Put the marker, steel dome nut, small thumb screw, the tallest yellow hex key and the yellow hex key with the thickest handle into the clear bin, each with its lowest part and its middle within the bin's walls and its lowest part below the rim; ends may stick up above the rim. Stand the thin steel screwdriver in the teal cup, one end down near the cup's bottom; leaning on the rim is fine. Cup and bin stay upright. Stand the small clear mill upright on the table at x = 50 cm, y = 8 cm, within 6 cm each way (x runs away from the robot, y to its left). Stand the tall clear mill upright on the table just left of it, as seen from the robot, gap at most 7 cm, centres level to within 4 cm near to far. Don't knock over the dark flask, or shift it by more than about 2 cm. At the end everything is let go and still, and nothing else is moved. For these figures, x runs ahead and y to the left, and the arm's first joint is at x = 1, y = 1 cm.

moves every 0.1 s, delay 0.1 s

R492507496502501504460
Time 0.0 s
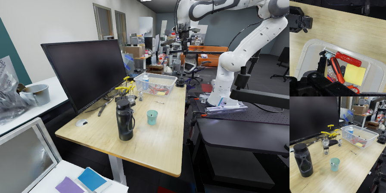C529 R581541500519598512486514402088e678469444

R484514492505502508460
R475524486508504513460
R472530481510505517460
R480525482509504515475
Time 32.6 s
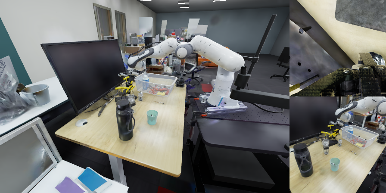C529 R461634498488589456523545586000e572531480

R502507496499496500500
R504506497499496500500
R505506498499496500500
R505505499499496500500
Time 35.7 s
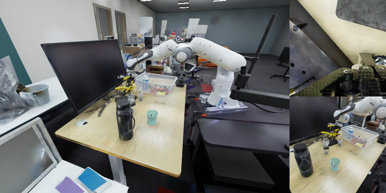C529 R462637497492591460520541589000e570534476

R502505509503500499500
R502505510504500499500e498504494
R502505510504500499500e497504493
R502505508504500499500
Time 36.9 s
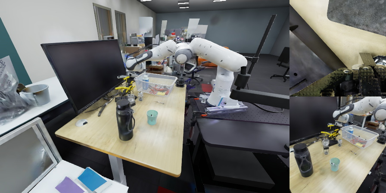C529 R461637500492594466520535591000e569534474

R498485510500506504500
R503488507499505502500e501484494
R507492503499503500500e501485494
R509496502
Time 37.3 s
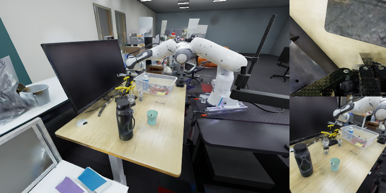C529 R458634503487593467522535591000e569533473

R510497500
R510497500
R510497501
R510497502
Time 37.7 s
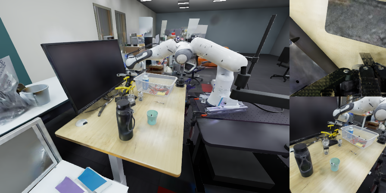C529 R458634503487594468522535591000e569532473

R510497501
R510486504499500501500
R510474506499498503500
R510467510501495506500
R510463511501493508500
R512465512502492509500
R513468512502491510500
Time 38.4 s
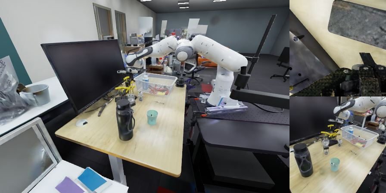C529 R457625506483594469513533593000e570527473

R514471512503491510500
R514473511503490510500
R514476510504489510500
R514478508503489509500
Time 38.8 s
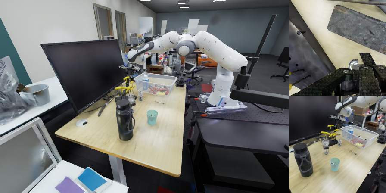C529 R457617511476593472499529596000e572519472

R514482506503488508500
R513484505503488508500
R513487505503487507500
R513488505503486507500
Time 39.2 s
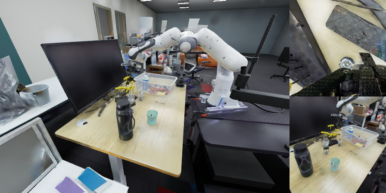C529 R458613514473593474485523596000e574515472

R513490504503485506500
R512492504504484506500
R512494504504483505500
R513496503504483504500
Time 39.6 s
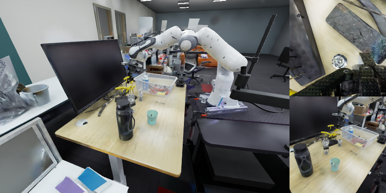C529 R458611515472592474468517593000e575513473

R514498503504483503540
R514500503505482502540
R513501501505481501540
R513501500504481501530
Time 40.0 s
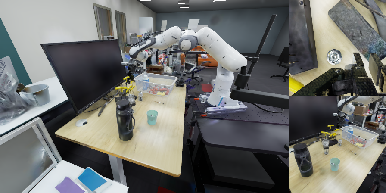C529 R459612516473593474452510587027e575513473

R512503499503481500517
R511504500503481500505
R509505500503481499500
R507507500503482499500
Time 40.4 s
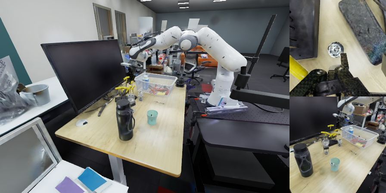C529 R461613515477594473437507577044e575514474

R505510499503482499500
R504513499503482499500
R504515498502481499500
R504516498502481498500
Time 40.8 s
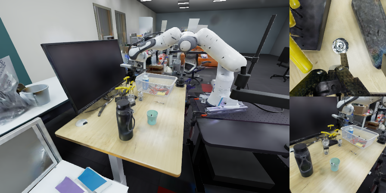C529 R462615512483595473424505565044e574516474

R503517497501481498500
R502517497501481498500
R502517497501481498500
R502518497501481498500
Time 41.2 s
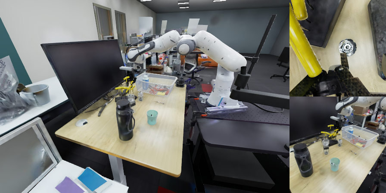C529 R463620509490595471414506550044e572522475

R502519497500481498500
R501521496500481499500
R501522498500484500500
R501521499500488500500
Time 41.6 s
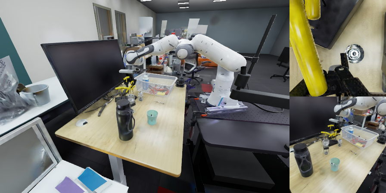C529 R463626505496595470406507534044e571529476

R502518500499491500500
R502511502499493500500
R502508504499495500500
R503507505499497501500
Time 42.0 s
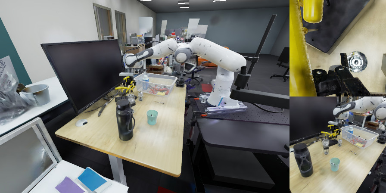C529 R462631503498595470404507528044e570535476

R503507504
R504508504
R503509503499498502500
R502509503
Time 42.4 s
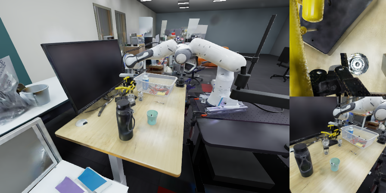C529 R463633503499595469404507527044e570536477

R503507504
R504505504
R504502505
R504501505
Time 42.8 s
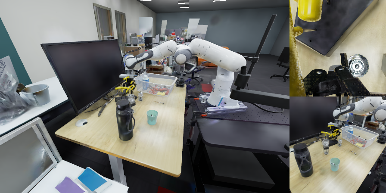C529 R462634503498595469404506526044e570537477

R504501504
R504501504
R504501504
R504501504
R504501504
R504501504
R504500503
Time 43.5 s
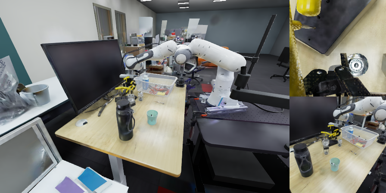C529 R462635504497595469403505526044e570537477

R503498501
R502497500
R502497499
R502497499
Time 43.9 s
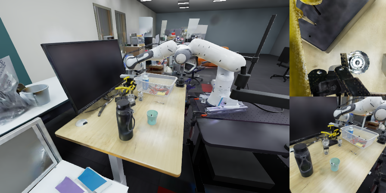C529 R463635504497595468403505525044e570537478

R502497500
R503497500
R503497500
R503497500
R503497500
R503497500
R502497500
R502497500
R502497500
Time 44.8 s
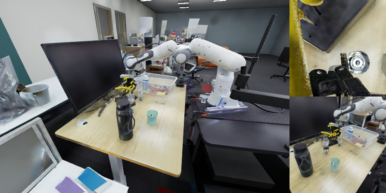C529 R463635504497595468403505525044e570536478

R502497499
R503500498501496501500
R505502497501493502500
R506504496501491503500
R507504496501490503500
R506502497501493502500
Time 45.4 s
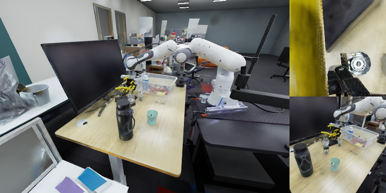C529 R463637504496595469402502517044e570535478

R505499498501496501500
R504497499
R503497499
R503497499
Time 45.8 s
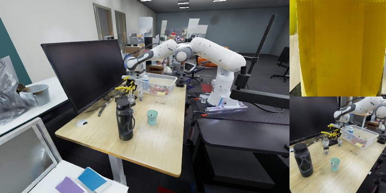C529 R464637503496595469401500514044e570534477

R502497499
R502498499
R502498499
R502498500
R502498500
R502498500
R502498500
R502498500
R502497500
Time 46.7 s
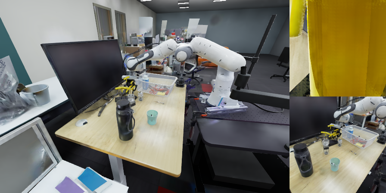C529 R464637503496595469401500514044e570533477

R501498500
hold
hold
hold
